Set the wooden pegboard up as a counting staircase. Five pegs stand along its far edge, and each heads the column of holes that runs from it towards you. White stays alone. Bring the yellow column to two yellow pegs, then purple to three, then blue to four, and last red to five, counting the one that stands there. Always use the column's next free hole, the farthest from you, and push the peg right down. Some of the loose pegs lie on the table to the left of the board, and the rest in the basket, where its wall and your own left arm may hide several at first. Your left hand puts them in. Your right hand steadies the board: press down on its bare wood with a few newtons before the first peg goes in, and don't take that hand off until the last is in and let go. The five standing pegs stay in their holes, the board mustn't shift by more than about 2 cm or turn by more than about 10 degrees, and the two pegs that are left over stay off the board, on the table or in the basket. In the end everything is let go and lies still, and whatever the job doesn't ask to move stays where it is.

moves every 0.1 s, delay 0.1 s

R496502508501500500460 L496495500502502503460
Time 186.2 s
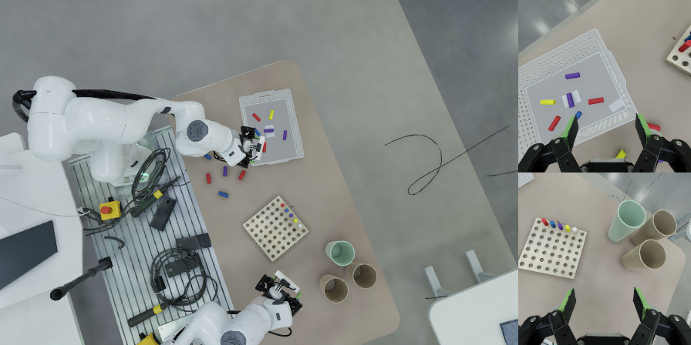C582 R525801199546584528577477441087e408730105 L498831317551586501481512403088e365721314

R493504517503500501460 L492490500503504506460
R491516523504500501460 L485491500505505510460
R493526521504500501460 L481500500506507511460
R495524515503500501460 L485505500506505509460
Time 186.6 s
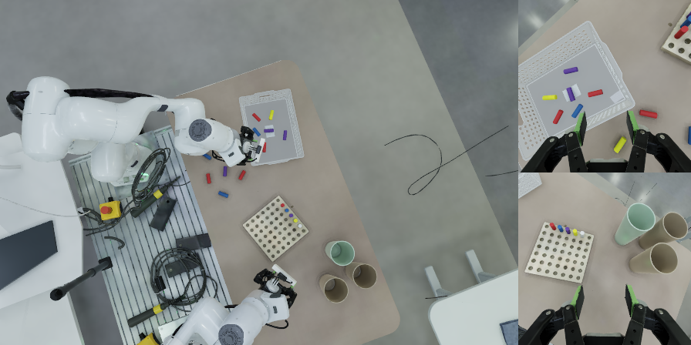C582 R522807206545583531577481440056e410729107 L492830316540592503471515406055e361722314

R495524513503499501460 L489506500505505508470
R495527513504500501460 L487509500506506510480
R495528512504500500463 L489509500505505509490
R496527511504500500473 L490511501506506510500
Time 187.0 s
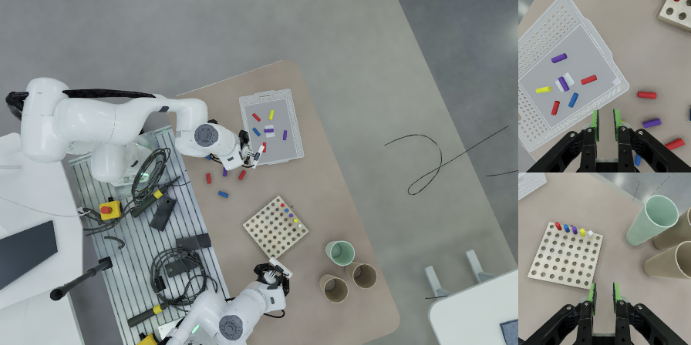C582 R520818211544582536578485439018e416726112 L486833316528596507461518409024e362722313

R496527512504500501482 L488514501507507512500
R497523510503499501492 L492510500505505509500
R497523512504499501500 L493510500505506509500
R495524514504500501500 L486515502507508512500
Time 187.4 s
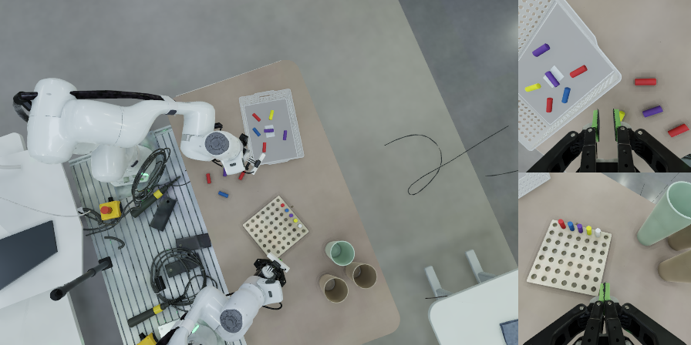C582 R519827215543581539578488439000e423724117 L482838316516598512452518414024e366721313

R495520510503500501500 L492510500505504509500
R497517509503500500500 L494509499505505508500
R497518510504500501500 L486512501507508512500
R495529511505500502500 L483516499509508515500
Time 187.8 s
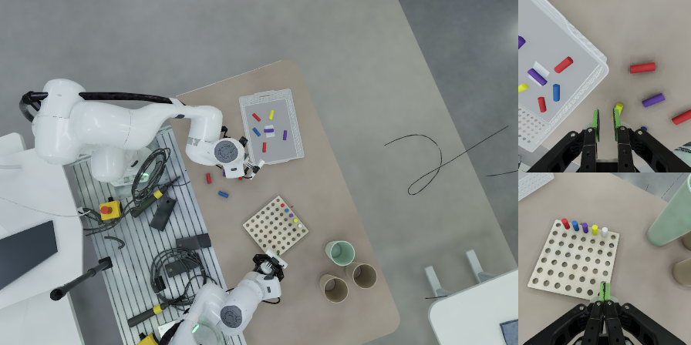C582 R516835219542580543579492439000e430722124 L477843317502598520441517421024e372722313

R500528507505500501500 L487513499508508513500
R500513502503500500500 L493506501505505508500
R499511501503500500500 L494505501504505507500
R500512500503500501500 L493506502505506509500
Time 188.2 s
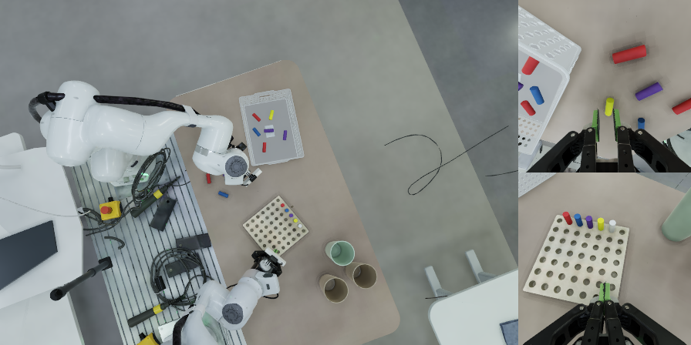C582 R516845222540578548579497438000e442722133 L471849317487595530430513430024e380723312

R500515500503499501500 L494508499506505509500
R501511501 L500505500504503505500
R500507501 L501503502502502503500
R499508501 L500503502501501502500
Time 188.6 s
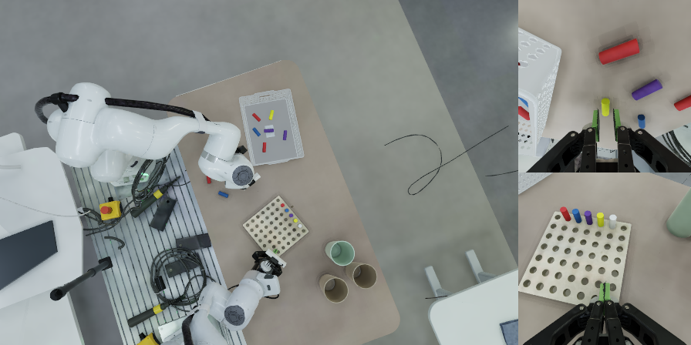C582 R515850222539577550579499439000e447723136 L469851317480591536425509435024e385724311

R501508501501500500500 L500504502501501502500
R501507501 L501502501
R501507500
R500506500
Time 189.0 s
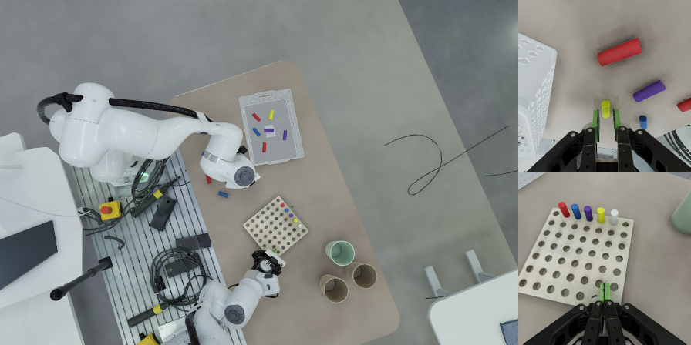C582 R515853222539577550579500439000e450724138 L469853317479590537424509435024e387724311

R501503500
hold
hold
hold
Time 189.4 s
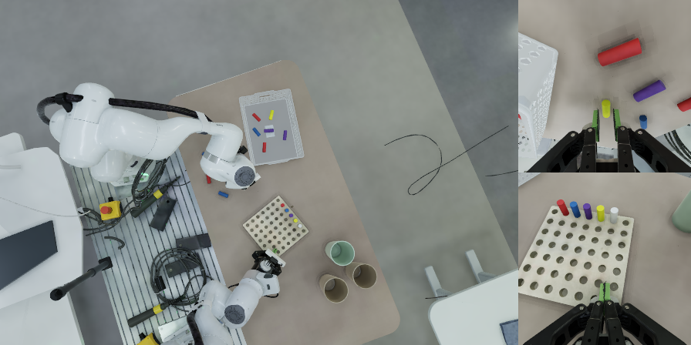C582 R516854222539577551579500439000e452724139 L469853317479590537424509436024e387724311

R500501501 L499505502
R500501500 L498510504501501501500
R500502500 L498512504
R499503499 L500509503
R499503499 L501504502
R499503499 L500503501
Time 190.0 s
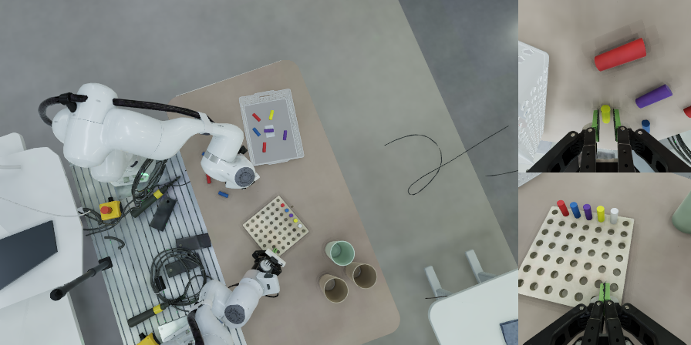C582 R516854222539577551579500439000e452725140 L469856318478590538423508436024e389724311

R499503499 L500503500499500499476
R499503499 L500503501499500499476
R499503499 L500501501500500499479
R499503499 L500499501500500500489
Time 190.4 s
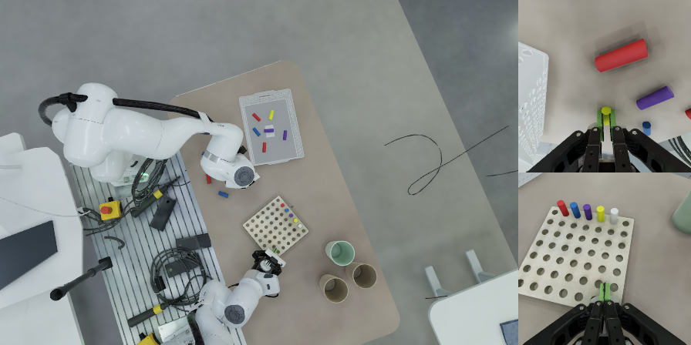C582 R516854222539577551579500439000e452725140 L469857319479590538423509436012e388724311

R499503499 L501491498500499498489
R499503499 L501484496500499496489
R499503499 L507479486500498490490
R499503499 L512481478500496485490
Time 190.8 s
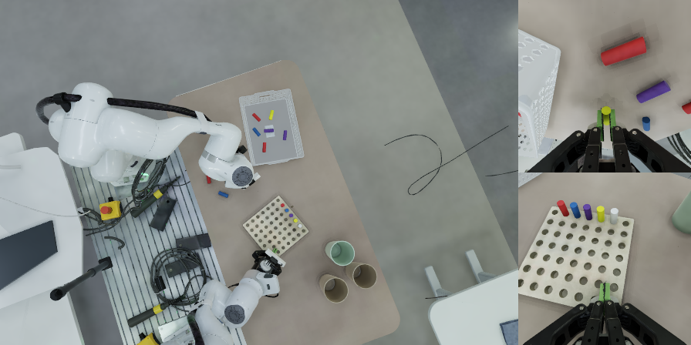C582 R516854222539577551579500439000e452725140 L471851316485591538425515435012e384723311

R499503499 L517489473499496484490
R499503499 L518494474499497485490
R499503499 L514499483499498489490
R499503499 L514497482499499489490
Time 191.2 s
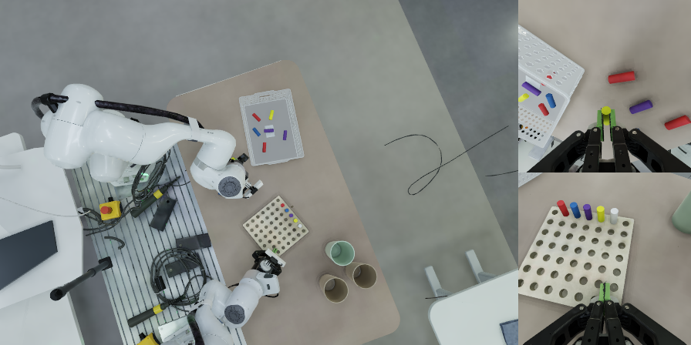C582 R516854222539577551579500439000e452725140 L477847307501593537432528432012e379722310

R499503499 L518494478499499486490
R499503499 L514495480499499489490
R499503499 L512497481498499490490
R499503499 L519494478496499487490
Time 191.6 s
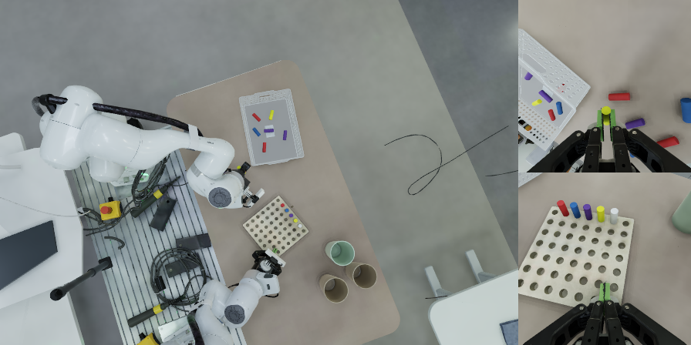C582 R516854222539577551579500439000e452725140 L484845298516592535439537430012e378722309

R499503499 L515495481497500489490
R499503499 L512496481497499490490
R499503499 L519494478495499487490
R499503499 L515496481496500490490
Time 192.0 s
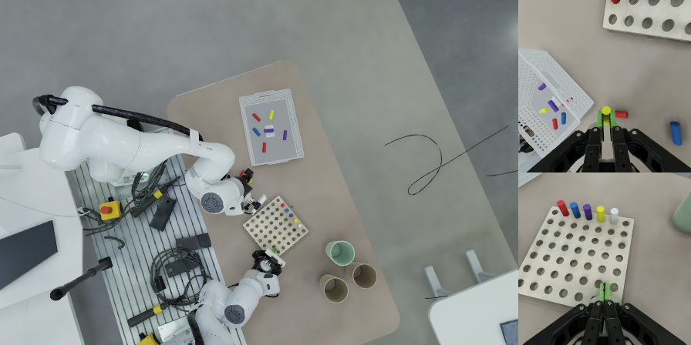C582 R516854222539577551579500439000e452725140 L492841287535589530448544427012e378722308

R499503499 L514497482495500491490
R499503499 L520494477493500488490
R499503499 L516495480494500490490
R499503499 L514498481494499492490
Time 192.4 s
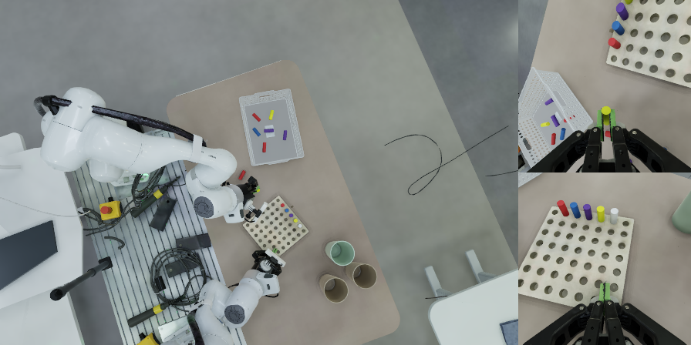C582 R516854222539577551579500439000e452725140 L498839280546586524454546424012e379723308

R499503499 L520494477491500489490
R499503499 L516496480493501491490
R499503499 L514498481493500492490
R499503499 L519494476491499490490
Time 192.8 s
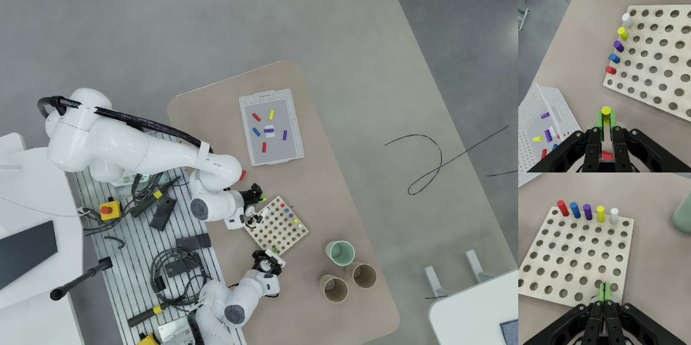C582 R516854222539577551579500439000e452725140 L505837271558581514461543419012e384723308

R499503499 L516496479493500492490
R499503499 L516499481492499493490
R499503499 L519495476488499490490
R499503499 L515497481491500492490
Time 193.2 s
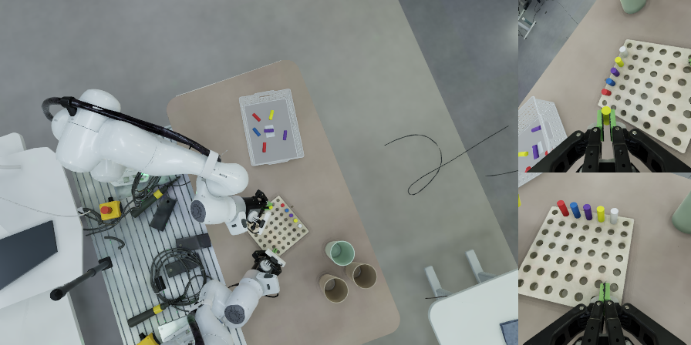C582 R516854222539577551579500439000e452725140 L512834261568573504467536413012e389725308

R499503499 L514502482491500493490
R499503499 L517499478488499491490
R499503499 L521501473486499489490
R499503499 L521506476486498490490
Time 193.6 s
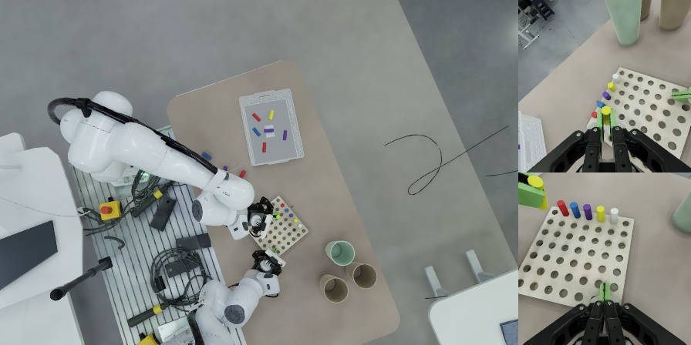C582 R516854222539577551579500439000e452725140 L519834252577564495473525407012e397728307

R499503499 L519511485485498490490
R499503499 L516514490485498490490
R499503499 L508512495491499494490
R499503499 L507510496492499495490
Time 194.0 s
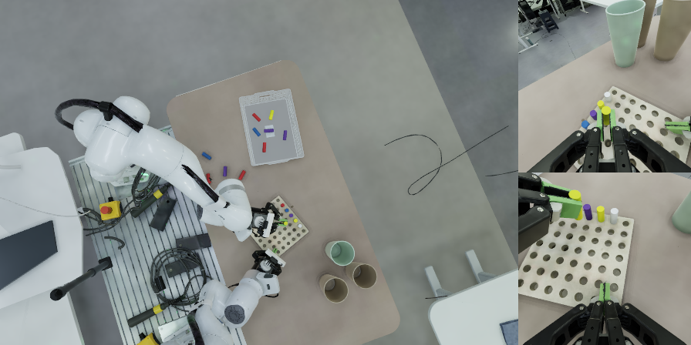C582 R516854222539577551579500439000e452725140 L526839247585551487478511403012e405732306

R499503499 L507508499490498495490
R499503499 L507512499491499495490
R499503499 L504512499495499497490
R499503499 L504506499
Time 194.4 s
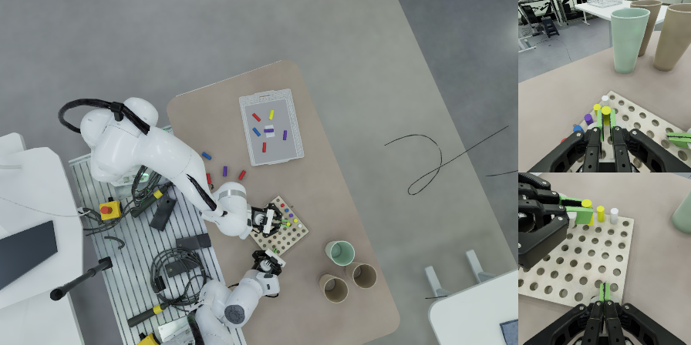C582 R516854222539577551579500439000e452725140 L529842247588544483481502402012e410734306

R499503499 L503506500499500500490
R499503499 L504508500498500500490
R499503499 L504508499
R499503499 L503508499
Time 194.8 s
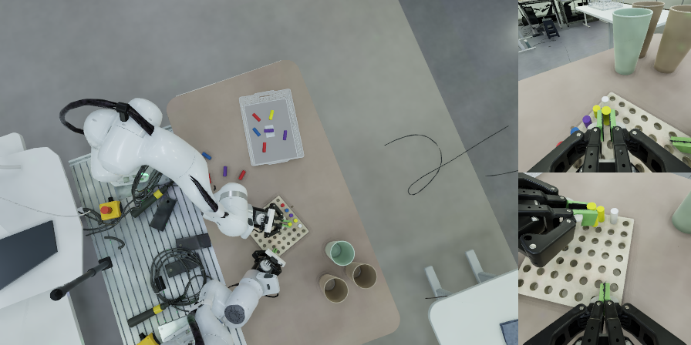C582 R516854222539577551579500439000e452725140 L530844247589543483481500402012e412735307

R499503499 L502506499e508505508
R499503499 L501503500e506503508
R499503499 L501502502
R499503499
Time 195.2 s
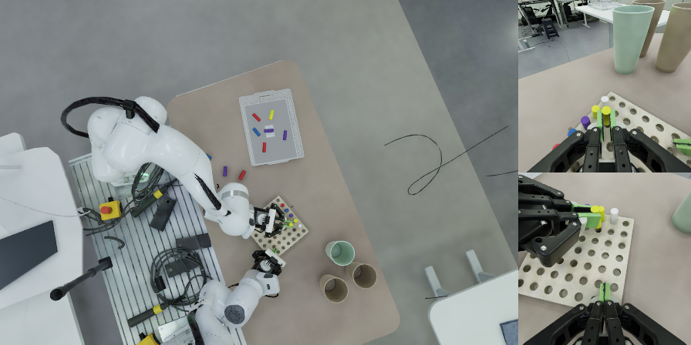C582 R516854222539577551579500439000e452725140 L531845247589542483481500402012e414737309

R499503499 L498502499
R499503499 L499502500
R499503499
R499503499
R499503499
R499503499
R499503499
R499503499
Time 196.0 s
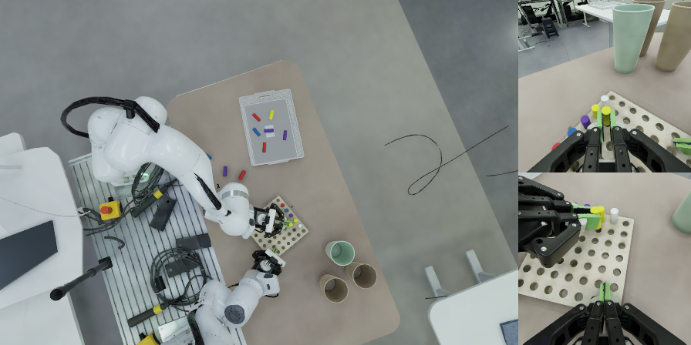C582 R516854222539577551579500439000e452725140 L531846246589543483481500402012e415737309

R499503499 L500502500
R499503499 L501504499
R499503499 L501504499
R499503499 L501504499
R499503499 L500504499
R499503499 L500504499
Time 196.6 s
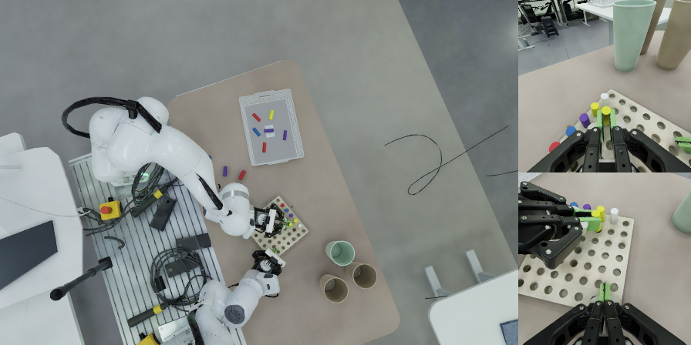C582 R516854222539577551579500439000e452725140 L531848246589543483481500402012e416738309

R499503499 L500505500e506504507
R499503499 L501506500e507505508
R499503499 L501506501
R499503499 L500505499
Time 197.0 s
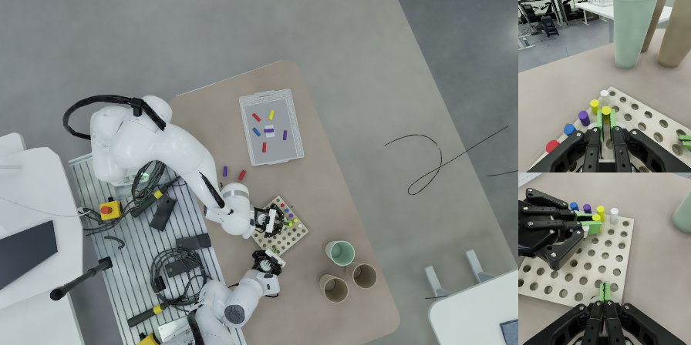C582 R516854222539577551579500439000e452725140 L531851247588543483481500402012e418739311

R499503499 L499504498
R499503499 L499505499
R499503499 L499504500
R499503499 L498504500
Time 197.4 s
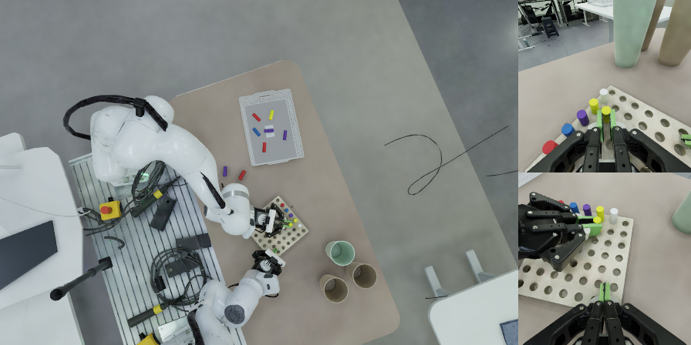C582 R516854222539577551579500439000e452725140 L531851246589542483481500402012e418740311

R499503499 L498504500
R499503499 L498504500
R499503499 L498504500
R499503499 L498504500
R499503499 L498504500
R499503499 L498504500
R499503499 L498502500500500500514
R499503499 L498501500500500500506
R499503499 L492496501501500502506
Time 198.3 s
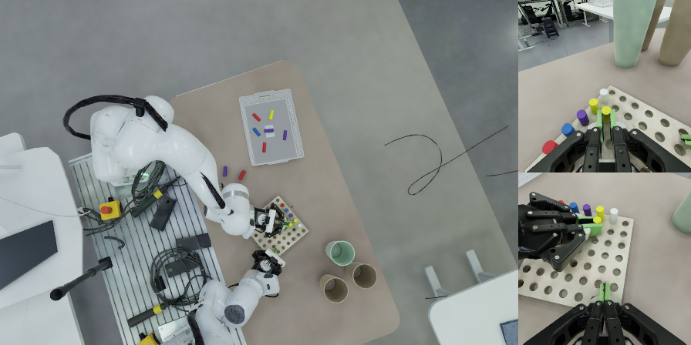C582 R516854222539577551579500439000e452725140 L531851246589543483481500402020e417739311

R499503499 L488489502502499503500
R499503499 L483481510506498508512
R499503499 L482479518510497512511
R499503499 L489484528509497512509
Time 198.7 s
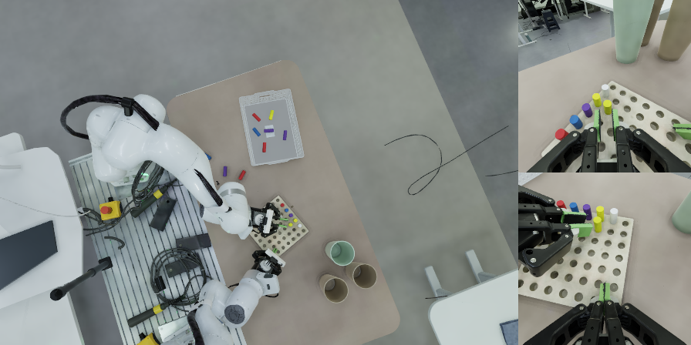C582 R516854222539577551579500439000e452725140 L526847249585551487482505402025e412735310

R499503499 L495492534507497509500
R499503499 L496500537507497509500
R499503499 L497498521504498506500
R499503499 L497493520503498505500
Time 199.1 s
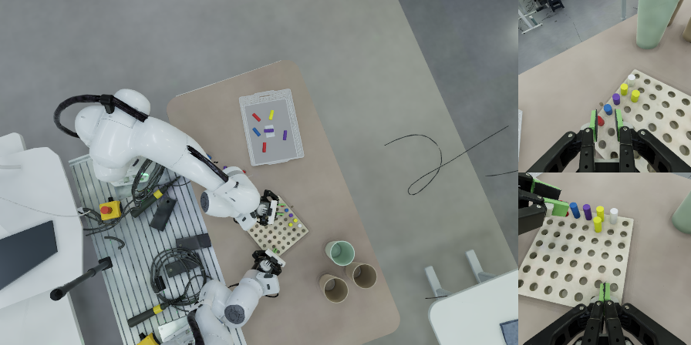C582 R516854222539577551579500439000e452725140 L524843263577564497485513402030e405731311

R499503499 L496497527505497507500
R499503499 L497495538506496510500
R499503499 L498495522504498506500
R499503499 L496497520503498506500
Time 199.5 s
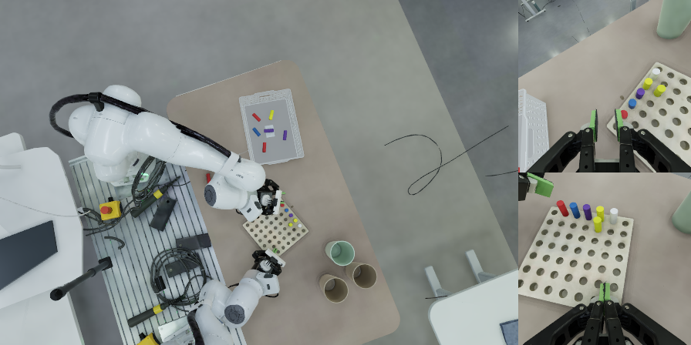C582 R516854222539576551579500439000e452725140 L523841275570571504488518402030e400729313

R499503499 L495497526504496508500
R499503499 L497493539505495510500
R499503499 L496496523503498506500
R499503499 L495498518503498506500
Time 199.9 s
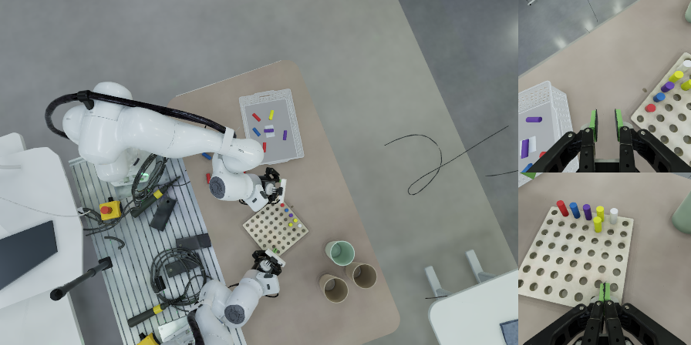C582 R516854222539576551579500439000e452725140 L522839286562578511490521403030e396727314

R499503499 L496497526503496508500
R499503499 L497493538503495511500
R499503499 L496496521502498506500
R499503499 L495498518501497507500
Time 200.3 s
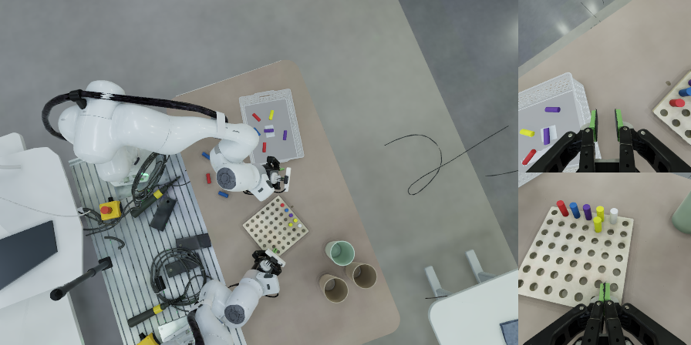C582 R516854222539576551579500439000e452725140 L522837297552584517492524403030e394726314

R499503499 L495497526501495509500
R499503499 L497493536502495511500
R499503499 L498493531501496511500
R499503499 L496495529499495512500
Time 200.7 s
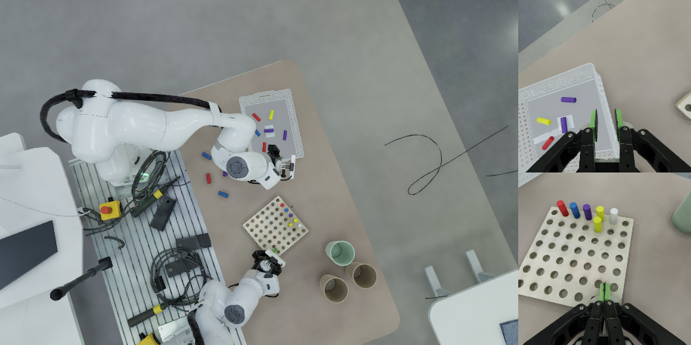C582 R516854222539576551579500439000e452725140 L520836309539590521496525403030e393726315

R499503499 L498495528499496510500
R499503499 L498497529498496511500
R499503499 L497498529497495512500
R499503499 L499496526498496510500
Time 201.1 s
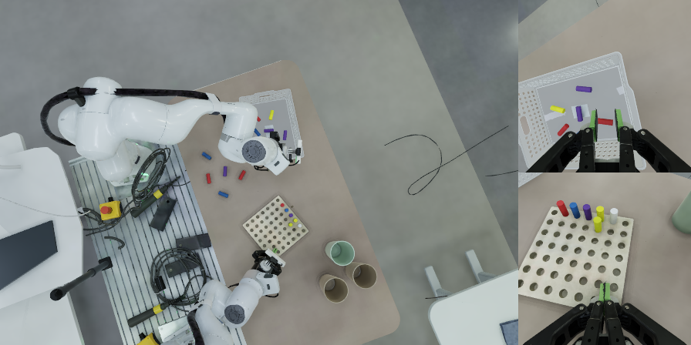C582 R516854222539576551579500439000e452725140 L519834322522595520499521402030e395726317

R499503499 L499496526497496510500
R499503499 L497498526495495513500
R499503499 L500496523496497510500
R499503499 L500499522496497510500
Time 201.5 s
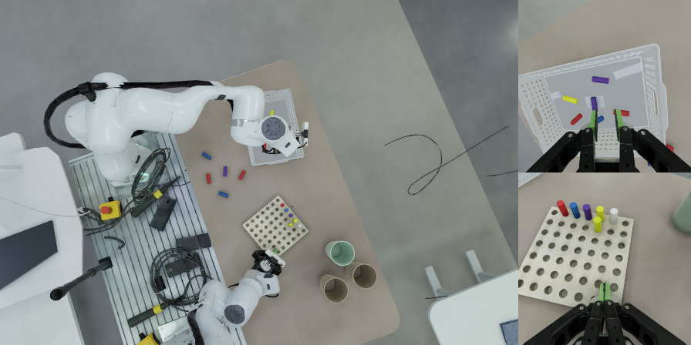C582 R516854222539576551579500439000e452725140 L518833333508598517502517401030e400729321

R499503499 L495502522495496513500
R499503499 L496507529493496516500
R499503499 L497515523492496515500
R499503499 L495521505492497515500
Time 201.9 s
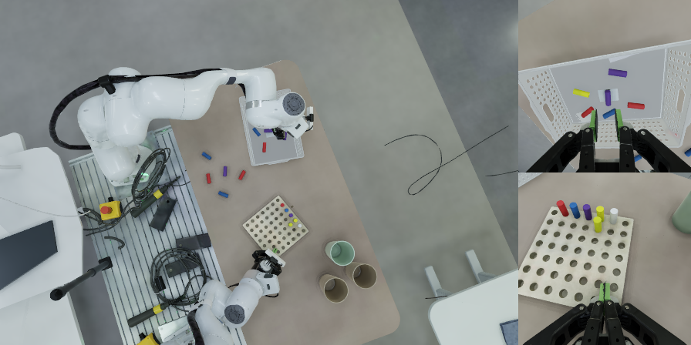C582 R516854222539576551579500439000e452725140 L516837344486599506506507400030e410736329

R499503499 L495519500493498514500
R499503499 L497510499496498509500
R499503499 L498510499498499504500
R499503499 L496509499499500502500
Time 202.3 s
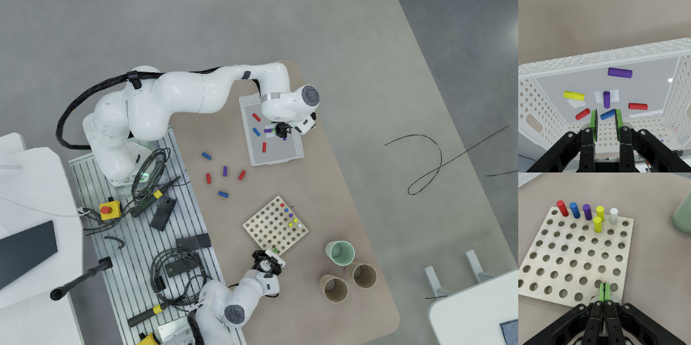C582 R516854222539576551579500439000e452725140 L515843344473596498508500400030e419743333

R499503499 L495511500
R499503499 L497510501e503502497
R499503499 L497507501e501500496
R499503499 L497506499
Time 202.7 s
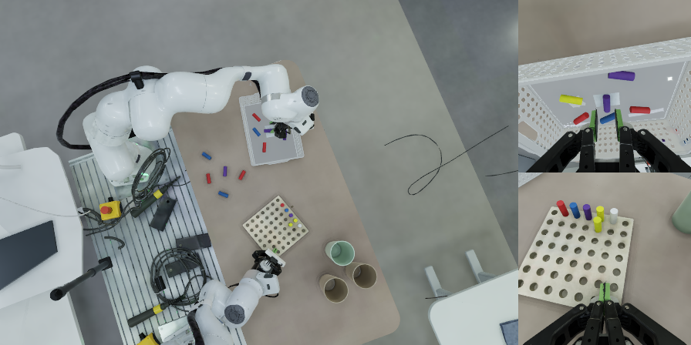C582 R516854222539576551579500439000e452725140 L513847344471596498507500400030e420744333

R499503499 L498506499
R499503499 L498507501
R499503499 L497507501
R499503499 L498506501
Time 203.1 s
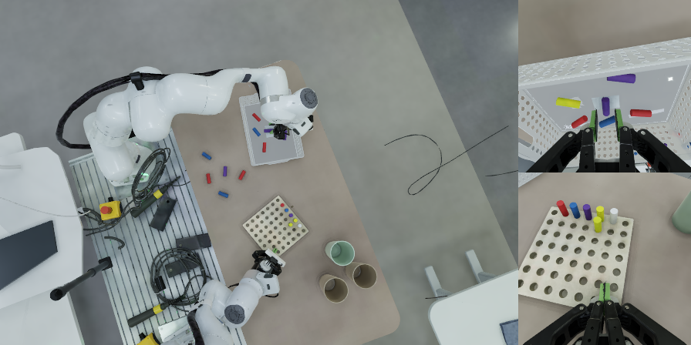C582 R516854222539576551579500439000e452725140 L513850343471596497507500400030e420744333

R499503499 L498502500
R499503499 L499500500
R499503499
R499503499
R499503499
R499503499
R499503499
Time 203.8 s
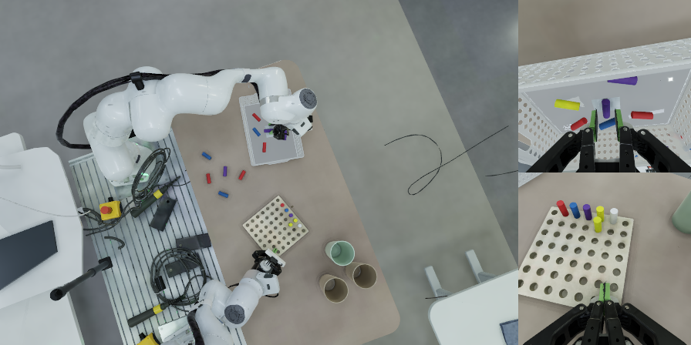C582 R516854222539576551579500439000e452725140 L513851343471596498507500400030e421745333

R499503499
R499503499
R499503499
R499503499 L498504500500499505500
R499503499 L496509500499499509500
R499503499 L500512500499500511500
R499503499 L502511501499500510500
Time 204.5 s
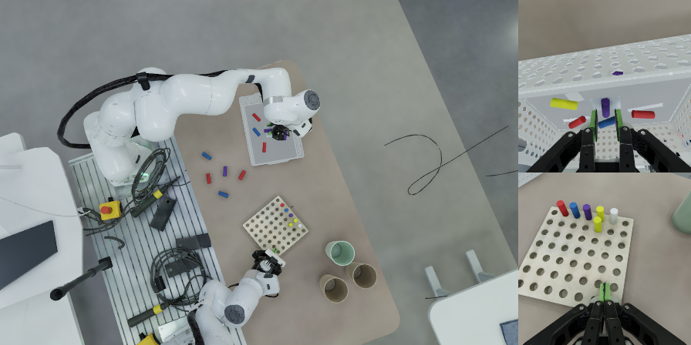C582 R516854222539576551579500439000e452725140 L511854343461592497508500400030e424748334

R499503499 L501505501500500505500
R499503499 L500504501
R499503499 L498502501
R499503499 L499502500
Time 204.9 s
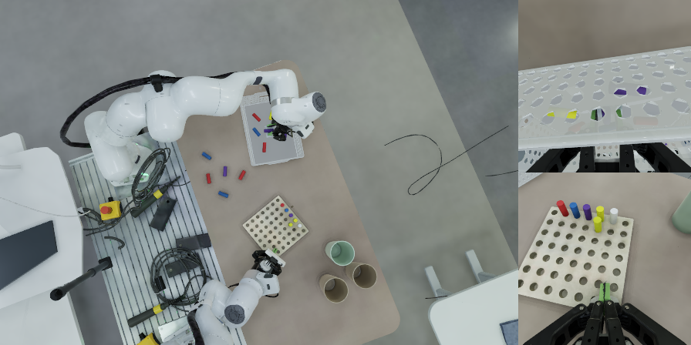C582 R516854222539576551579500439000e452725140 L510856343457590497508500400030e428753334

R499503499 L501502500500500500471
R499503499 L501502500500500500471
R499503499 L501501500500500500475
R499503499 L501500501500500500485
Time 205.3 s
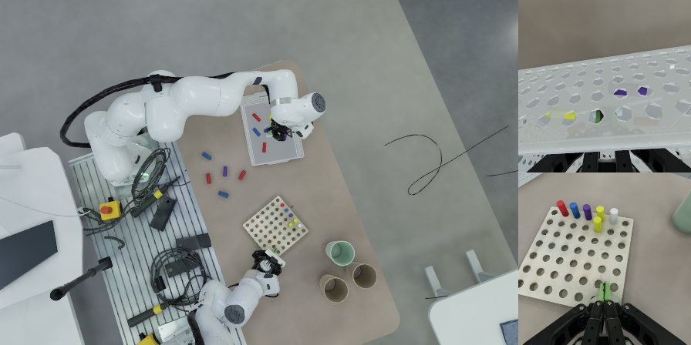C582 R516854222539576551579500439000e452725140 L510857343457590497508500400012e428753334

R499503499 L503491501500500500489
R499503499 L504483501500500500489
R499503499 L506471498503501495489
R499503499 L507466494506501489490
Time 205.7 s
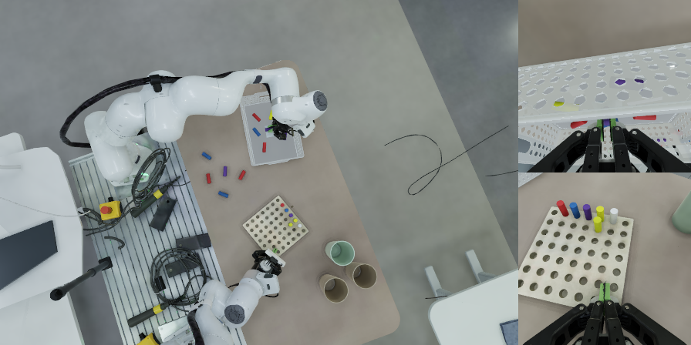C582 R516854222539576551579500439000e452725140 L513850344460592498508501400012e425749332

R499503499 L504466477508502486490
R499503499 L500472463508502486490
R499503499 L500484460507502487490
R499503499 L499489467506502489490
